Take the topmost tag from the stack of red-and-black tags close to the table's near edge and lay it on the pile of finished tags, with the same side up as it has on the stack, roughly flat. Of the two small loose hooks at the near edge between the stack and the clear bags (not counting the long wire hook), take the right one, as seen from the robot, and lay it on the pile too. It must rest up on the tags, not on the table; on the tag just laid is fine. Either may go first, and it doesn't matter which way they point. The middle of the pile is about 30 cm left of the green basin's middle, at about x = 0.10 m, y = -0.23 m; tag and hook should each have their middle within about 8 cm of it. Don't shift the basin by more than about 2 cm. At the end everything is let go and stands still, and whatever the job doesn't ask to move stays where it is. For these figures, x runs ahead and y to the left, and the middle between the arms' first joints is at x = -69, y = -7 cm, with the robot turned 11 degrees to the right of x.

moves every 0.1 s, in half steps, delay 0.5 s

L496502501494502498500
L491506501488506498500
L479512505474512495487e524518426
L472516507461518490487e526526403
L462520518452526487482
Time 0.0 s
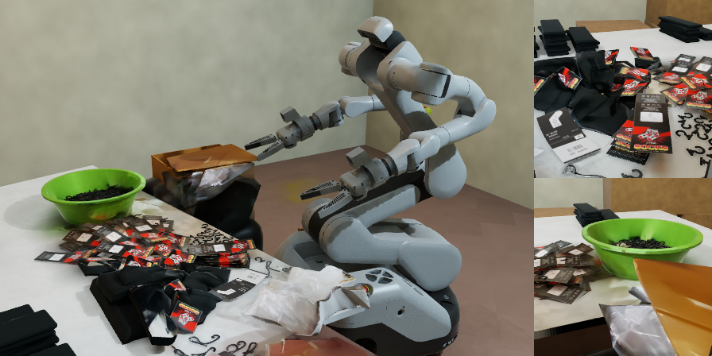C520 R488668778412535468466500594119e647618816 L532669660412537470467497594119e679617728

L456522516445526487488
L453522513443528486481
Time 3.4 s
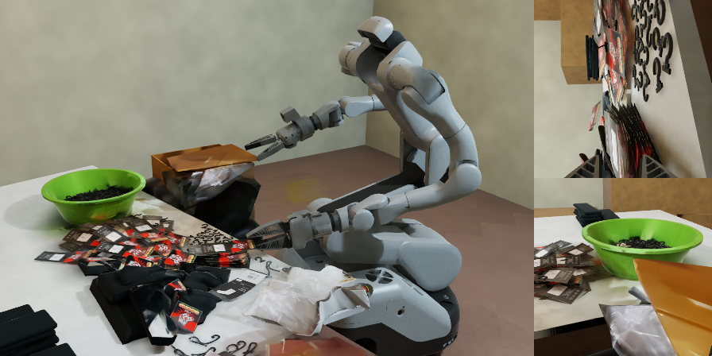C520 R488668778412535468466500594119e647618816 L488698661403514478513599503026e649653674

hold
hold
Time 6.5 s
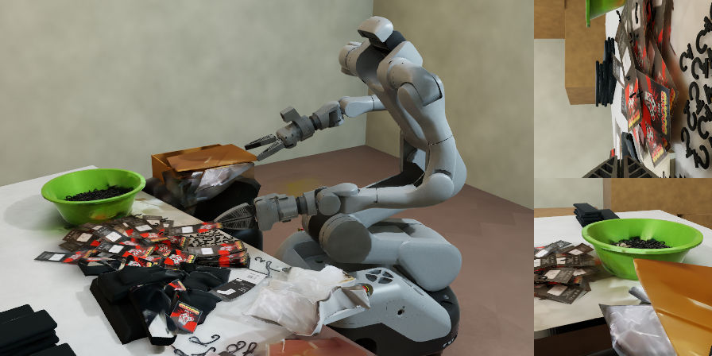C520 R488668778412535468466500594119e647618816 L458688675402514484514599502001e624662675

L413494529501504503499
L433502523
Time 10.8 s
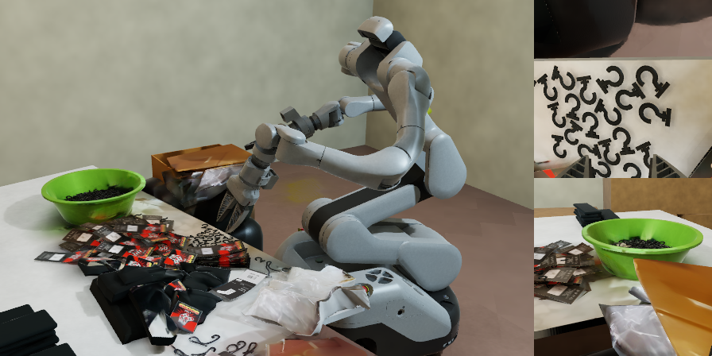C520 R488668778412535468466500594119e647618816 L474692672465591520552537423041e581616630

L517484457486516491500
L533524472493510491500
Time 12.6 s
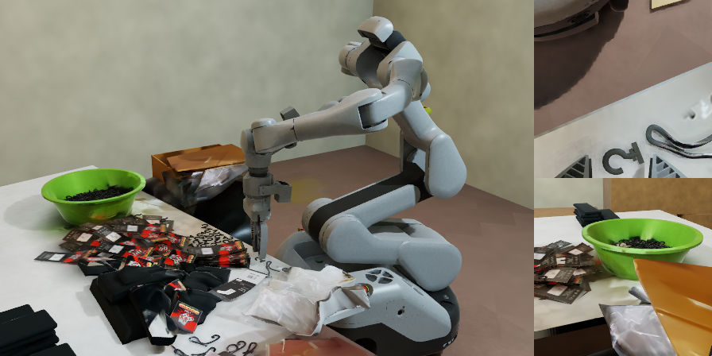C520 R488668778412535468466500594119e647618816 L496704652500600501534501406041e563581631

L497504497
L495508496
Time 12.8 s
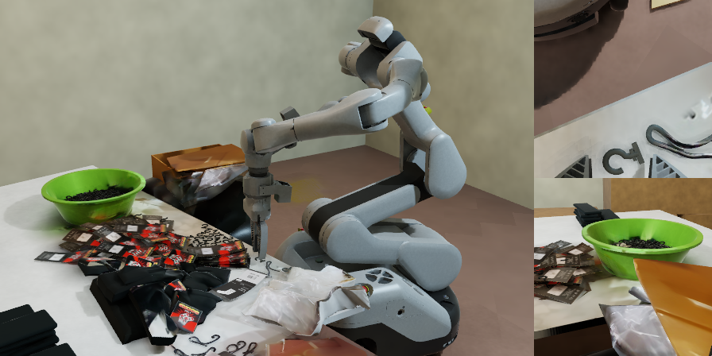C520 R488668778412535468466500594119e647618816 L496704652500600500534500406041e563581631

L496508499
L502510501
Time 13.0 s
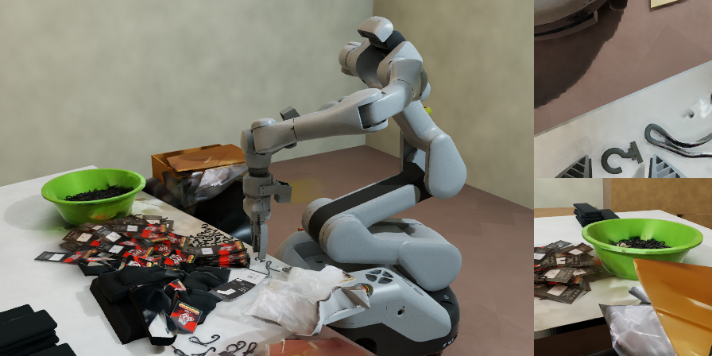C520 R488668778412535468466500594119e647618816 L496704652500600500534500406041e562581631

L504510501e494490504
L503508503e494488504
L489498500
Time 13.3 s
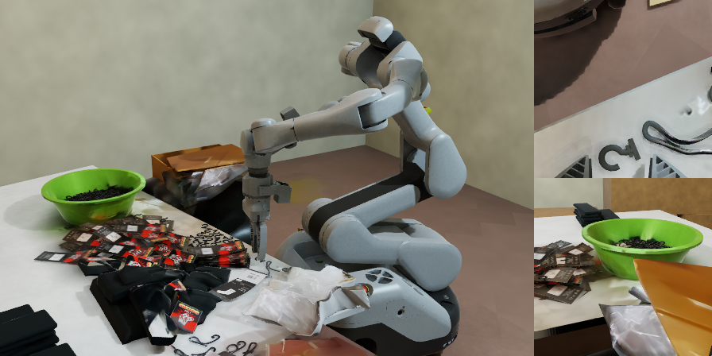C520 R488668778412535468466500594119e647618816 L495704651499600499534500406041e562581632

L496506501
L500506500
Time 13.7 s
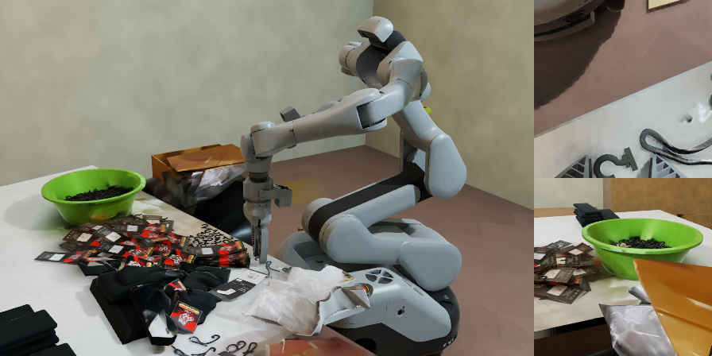C520 R488668778412535468466500594119e647618816 L496706651500600500534500406041e561581632

L501504503
hold
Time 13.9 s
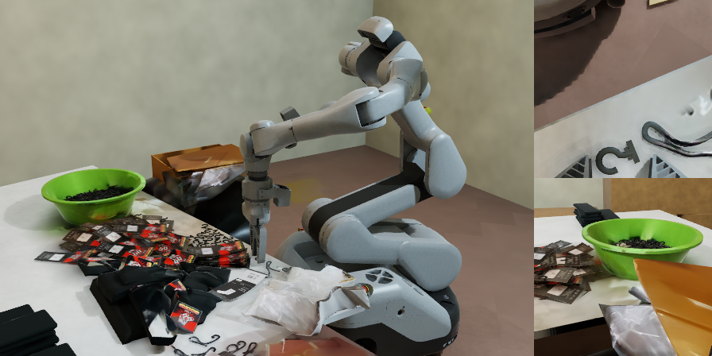C520 R488668778412535468466500594119e647618816 L495706651500600500534500406041e561581633

hold
hold
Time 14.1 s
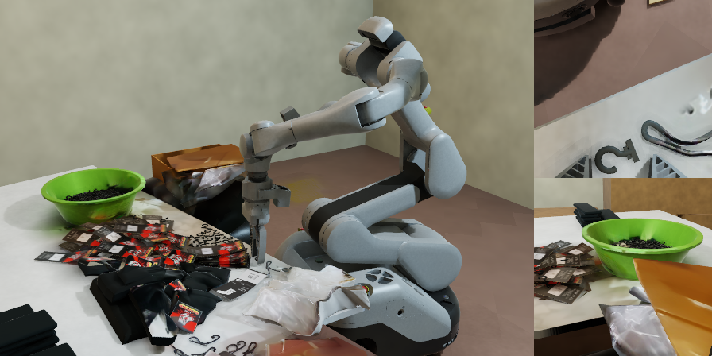C520 R488668778412535468466500594119e647618816 L495707651500600500534500406041e561581633

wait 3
L503500503
L504500506
L503500503
L503502499
L503504499
L503504499
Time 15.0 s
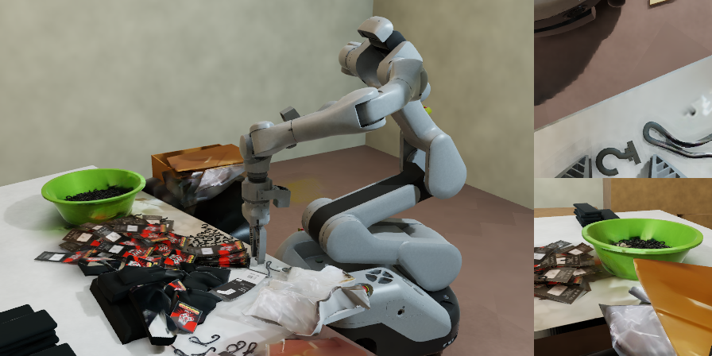C520 R488668778412535468466500594119e647618816 L495707652500600500534500406041e561581633

L501504498
L501504498e497490503
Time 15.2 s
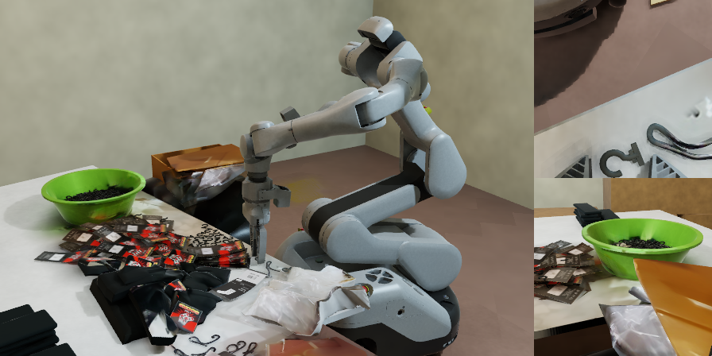C520 R488668778412535468466500594119e647618816 L495707652500600500533500406041e561581633

L501504498e497490503
hold
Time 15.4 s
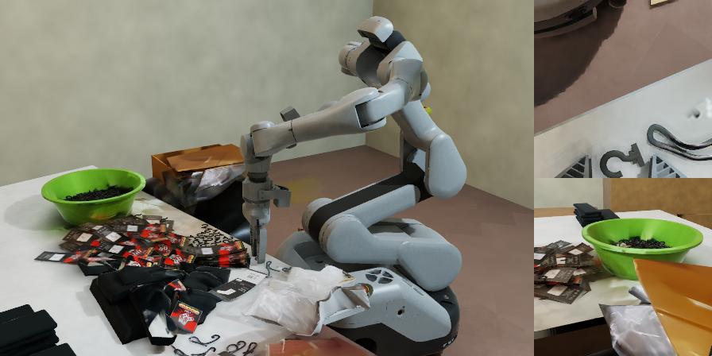C520 R488668778412535468466500594119e647618816 L495707652500600500533500406041e561581633

L501504498500500500495
L501504498500500500495
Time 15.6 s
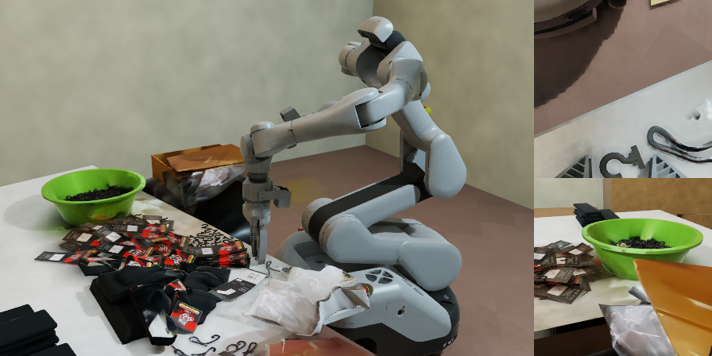C520 R488668778412535468466500594119e647618816 L495708652500600500533500406041e561581633

L501504498500498500495
L501502498500498500495
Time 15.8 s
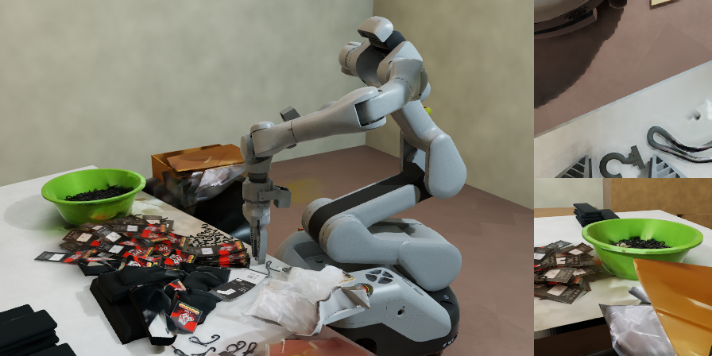C520 R488668778412535468466500594119e647618816 L495708652500600500533500406041e560580633

L501500496500498500495
L501498498500498500495
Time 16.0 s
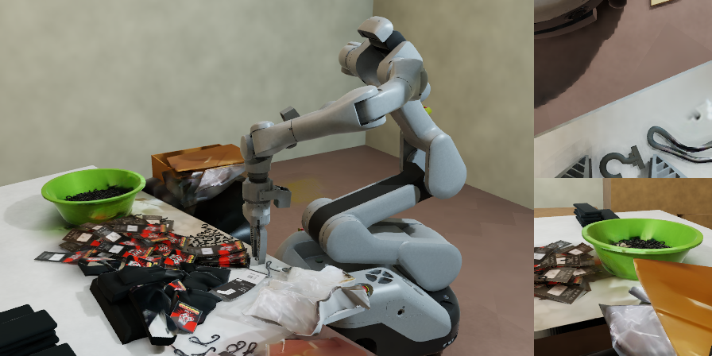C520 R488668778412535468466500594119e647618816 L495708652500600500533500406041e560580633

L502498501500500500495
L502498501500500500495
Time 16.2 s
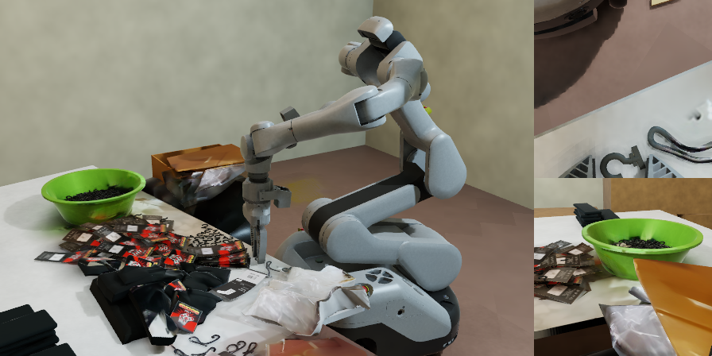C520 R488668778412535468466500594119e647618816 L495708652500600500533500406035e560580633

L500498500500500500495
L501498498500500500495
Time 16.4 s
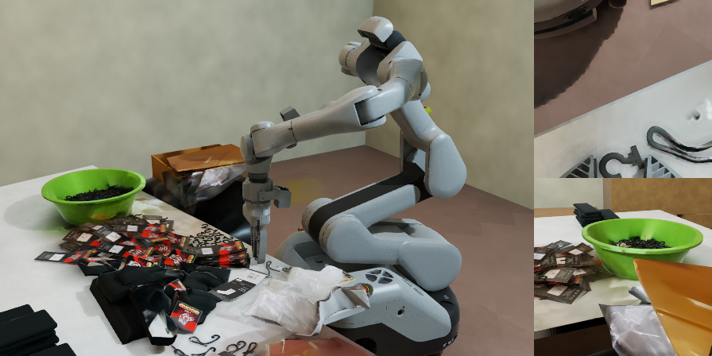C520 R488668778412535468466500594119e647618816 L495708652500600500534500406030e560580633

L501498498500500500495
L500480500500500500507
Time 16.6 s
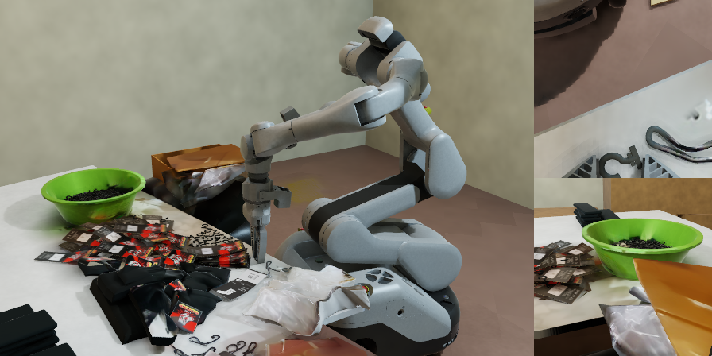C520 R488668778412535468466500594119e647618816 L495708652500600500534500406029e560580633

L500460500
L499448502
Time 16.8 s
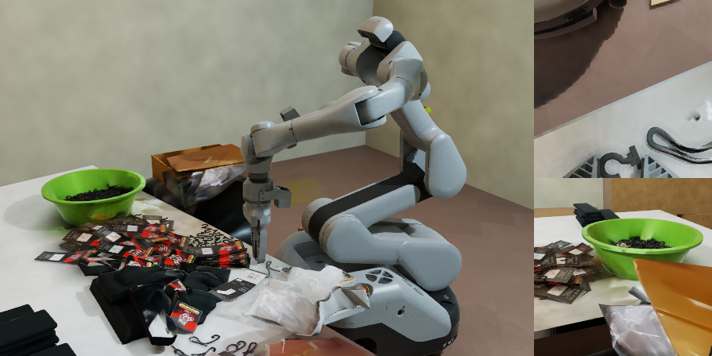C520 R488668778412535468466500594119e647618816 L496708652500600500533500406029e561580633

L498448499
L498468499
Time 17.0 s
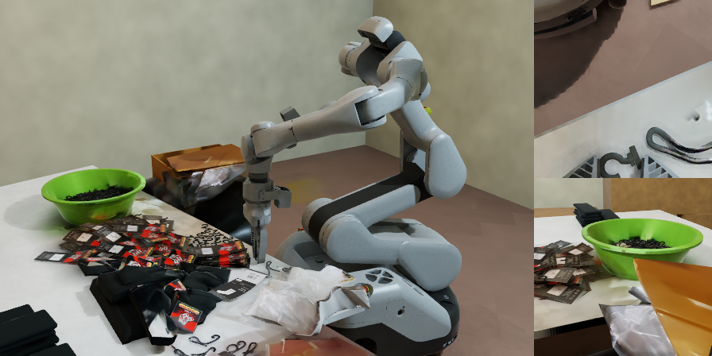C520 R488668778412535468466500594119e647618816 L496708652500600500534500406029e561580633

L500488500
hold
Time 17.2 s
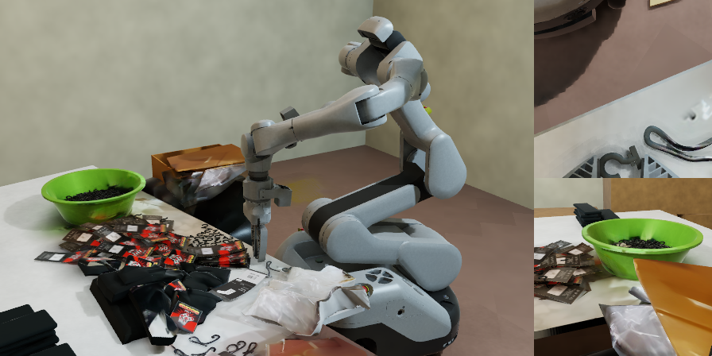C520 R488668778412535468466500594119e647618816 L496704652500600500534500406029e561578632

hold
hold
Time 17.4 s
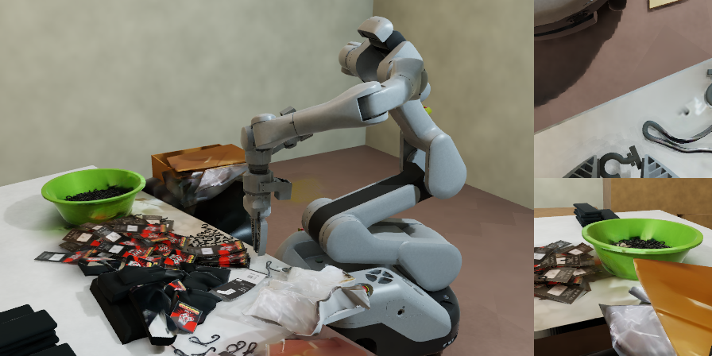C520 R488668778412535468466500594119e647618816 L496699652500600500534500406029e562576632

L492488506499500502500
L482476509500502506500
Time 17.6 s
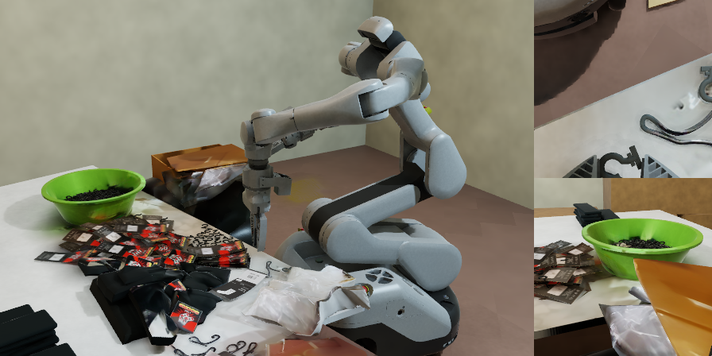C520 R488668778412535468466500594119e647618816 L495698651499600500534500406029e563575632

L452462515498504512500
L429454520496506518500e492470512
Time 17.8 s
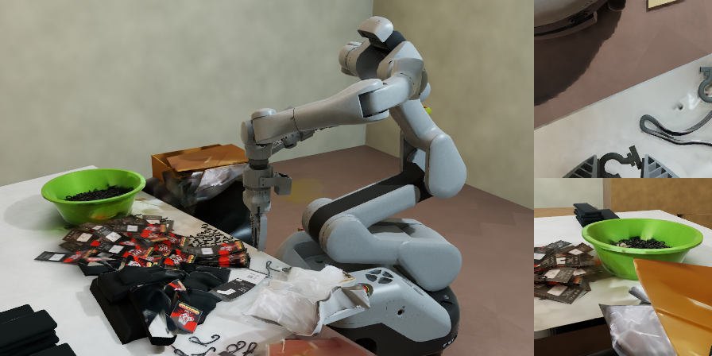C520 R488668778412535468466500594119e647618816 L496698652499600500534500406029e563575632

L403462529495510526500
L385470536494512530500
L383486541494512528500
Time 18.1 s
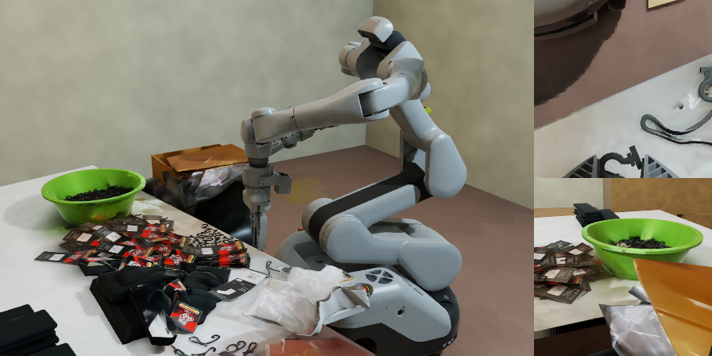C520 R488668778412535468466500594119e647618816 L495696653498600500533500406029e563574632

L382498545496512528500
L380502545496512528500
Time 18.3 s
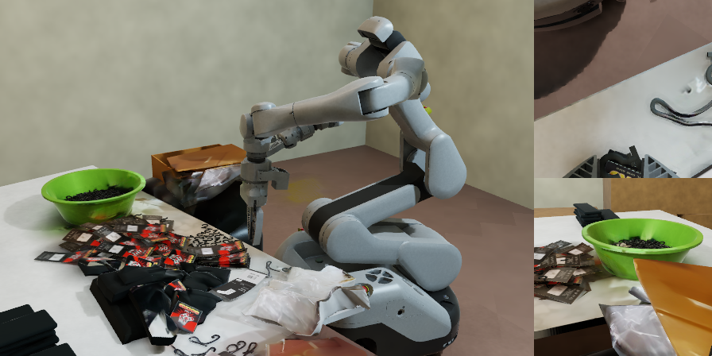C520 R488668778412535468466500594119e647618816 L488691654493600499531501405029e562572633

L382504545494512528500
L382504545494510528500
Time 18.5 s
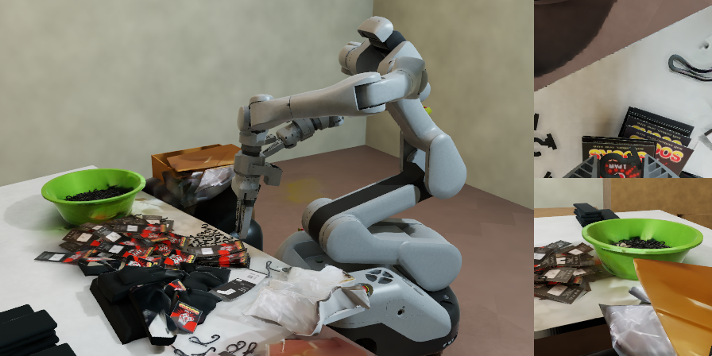C520 R488668778412535468466500594119e647618816 L476688657482598497527502404029e560570634

L383502548496512528500e463540533
L383502548496512528500e464544536
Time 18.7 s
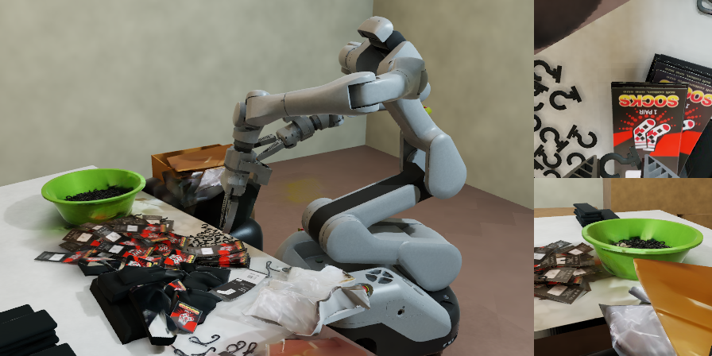C520 R488668778412535468466500594119e647618816 L464687661471596496523503403029e557571637

L390512548497512527500
L392510547496510524500
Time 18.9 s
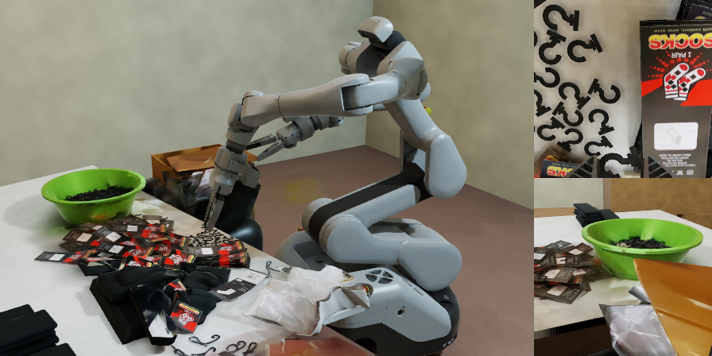C520 R488668778412535468466500594119e647618816 L452687665462592495518502402029e553573640

L397508544496508522500
L421516538498508516500
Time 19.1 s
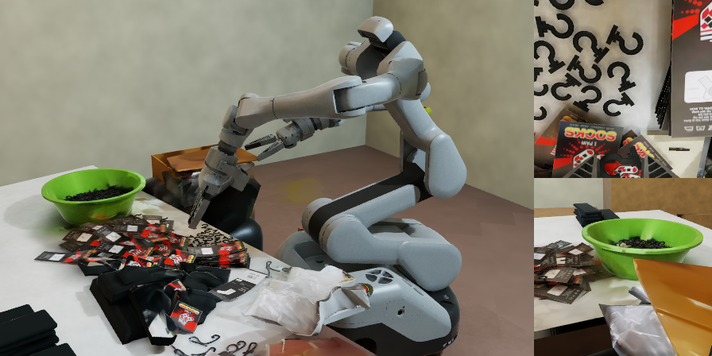C520 R488668778412535468466500594119e647618816 L439685669451587495514502401029e550576643

L441522530499506510500
L458524521
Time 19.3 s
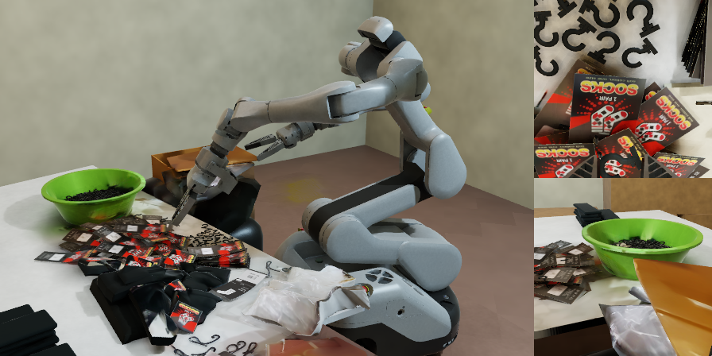C520 R488668778412535468466500594119e647618816 L427686673443582496510502400029e546580647

L468522518
L478518514
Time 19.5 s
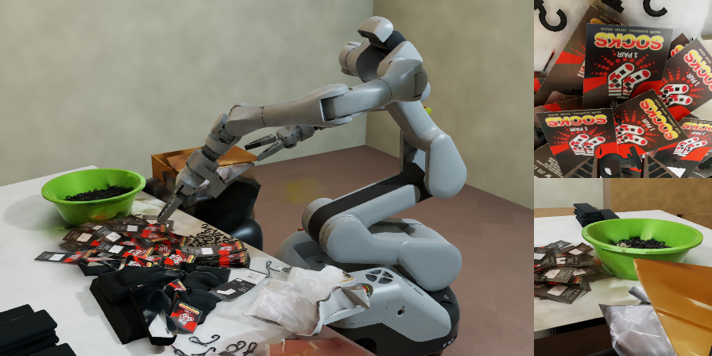C520 R488668778412535468466500594119e647618816 L416686676436577496507501400029e542583653

L488514511
L495510507
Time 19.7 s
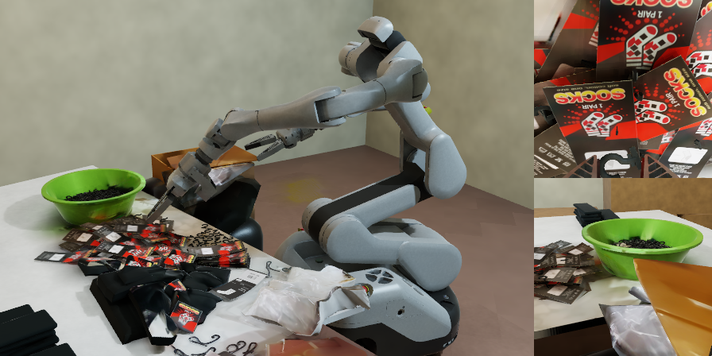C520 R488668778412535468466500594119e647618816 L410688678433574497505501400029e539585658

L501506504
L501504503
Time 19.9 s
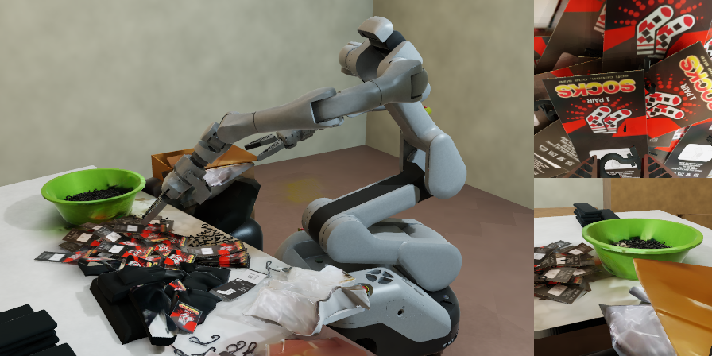C520 R488668778412535468466500594119e647618816 L407690680433574497505501400029e537587663

L501504503
L502504501
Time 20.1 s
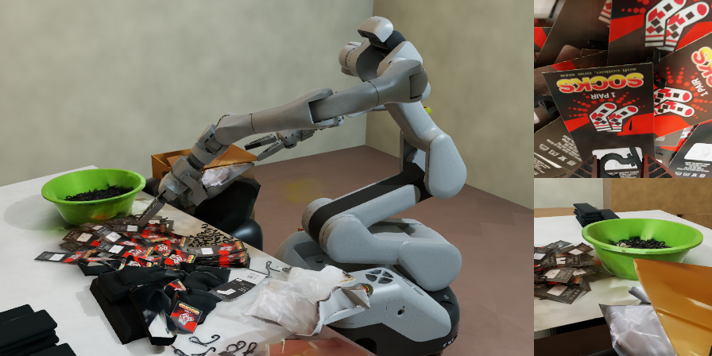C520 R488668778412535468466500594119e647618816 L405691681432574497505501400029e535587666

L502504501
hold
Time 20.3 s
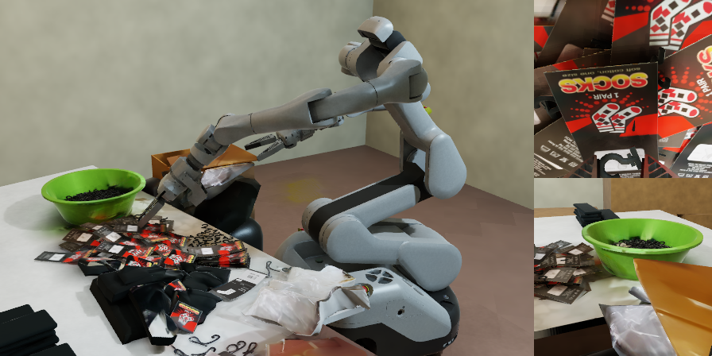C520 R488668778412535468466500594119e647618816 L405691681432574497505501400029e535588667

hold
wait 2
L499500502500500500514
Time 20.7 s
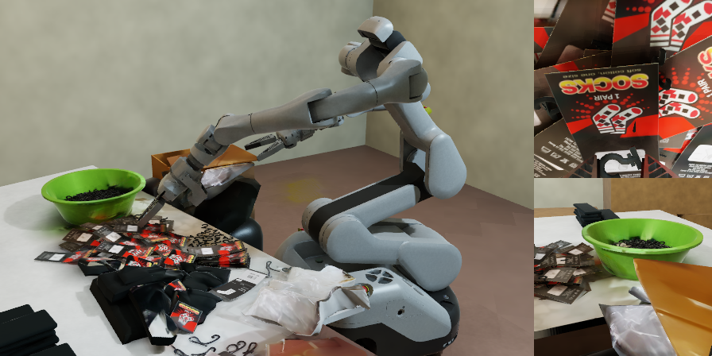C520 R488668778412535468466500594119e647618816 L405691681433574497505501400029e535588667

L500500500500500500512
L500500500500500500507
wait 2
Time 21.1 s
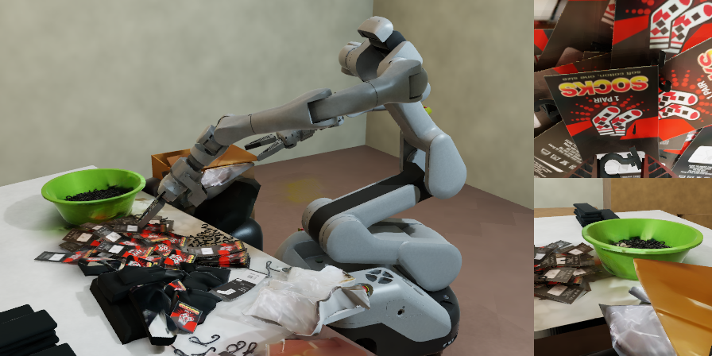C520 R488668778412535468466500594119e647618816 L405692681433574497504500400029e535588667

hold
L509486499
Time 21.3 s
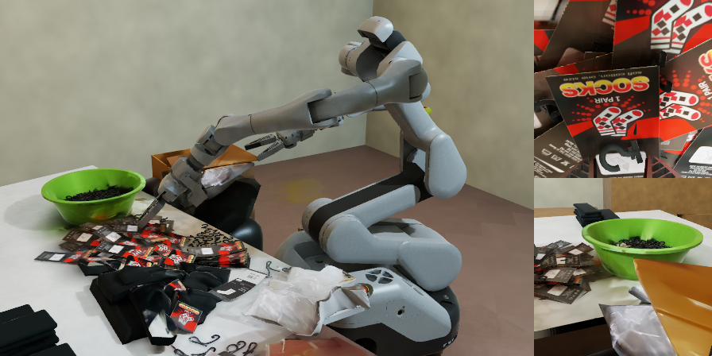C520 R488668778412535468466500594119e647618816 L405692681433574497504500400040e535588667

L519470500
L532442499
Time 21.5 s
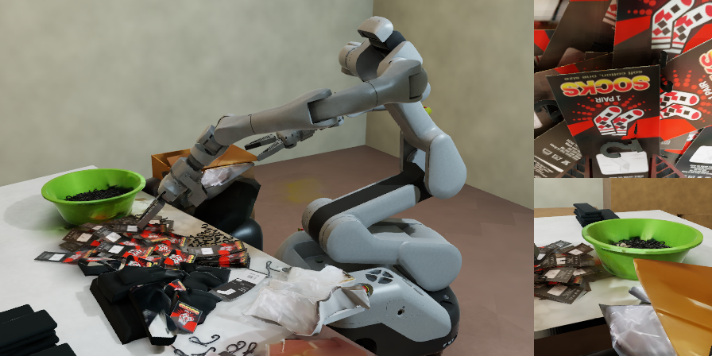C520 R488668778412535468466500594119e647618816 L405692681433574497504500400040e535588667

L543426498
L536434494
L525450494
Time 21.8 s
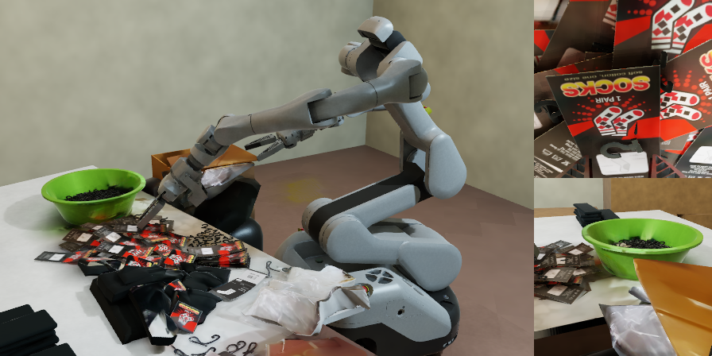C520 R488668778412535468466500594119e647618816 L406692682433574497504500400040e536587665

L512472496
L503488497
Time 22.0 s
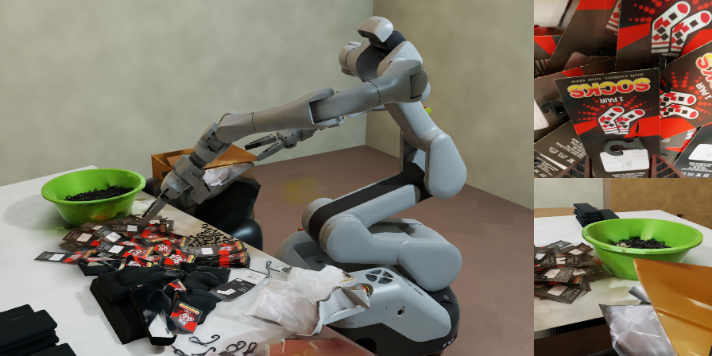C520 R488668778412535468466500594119e647618816 L409687682433574498504500400040e538585660

L501494498
L500496500
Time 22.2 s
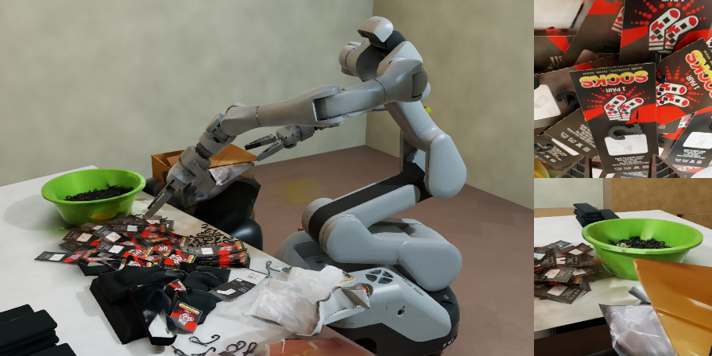C520 R488668778412535468466500594119e647618816 L413680682433574497504500400040e541582654

L500496500
L500496500
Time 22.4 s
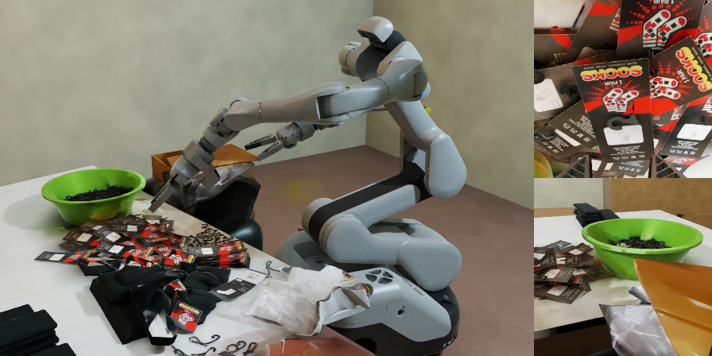C520 R488668778412535468466500594119e647618816 L415678682433574497504500400040e542580652

L498496499
hold
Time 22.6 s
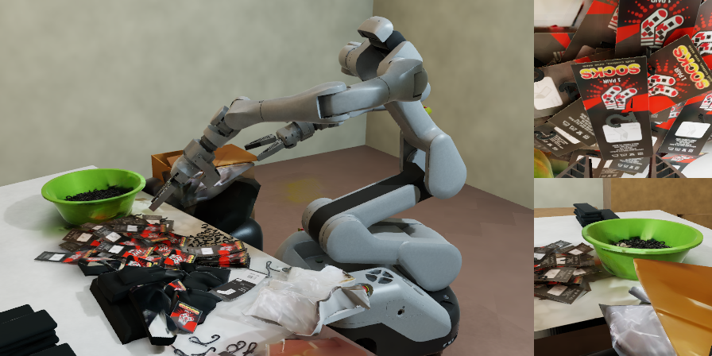C520 R488668778412535468466500594119e647618816 L415677682433574497504500400040e543580652

hold
hold
hold
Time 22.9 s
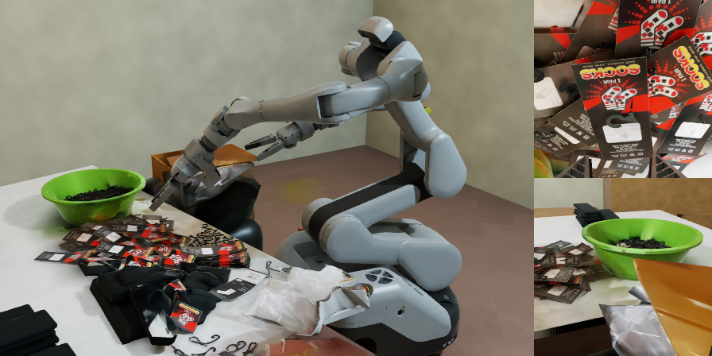C520 R488668778412535468466500594119e647618816 L415677682433574497504500400040e543580652

hold
hold
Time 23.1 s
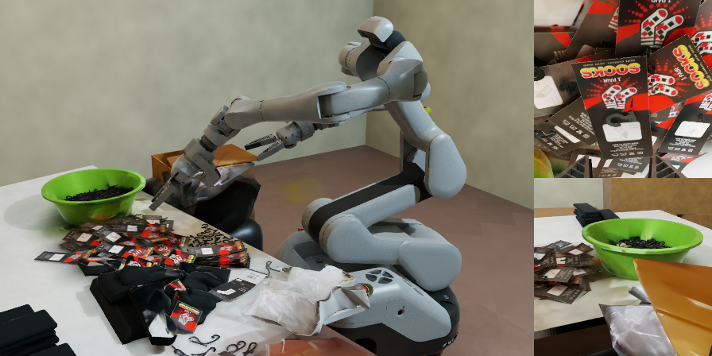C520 R488668778412535468466500594119e647618816 L415677682433574497504500400040e543580652

hold
hold
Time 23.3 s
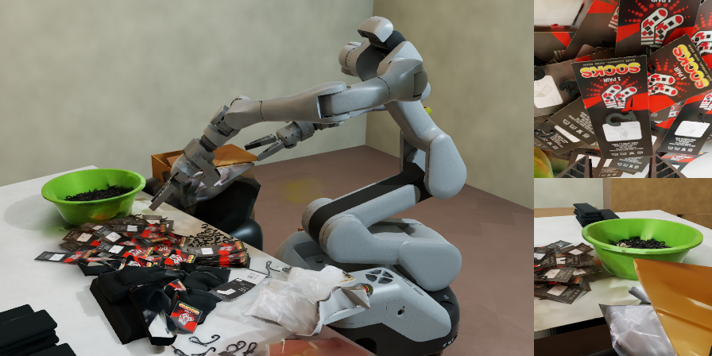C520 R488668778412535468466500594119e647618816 L415677682433574497504500400040e543580652

hold
hold
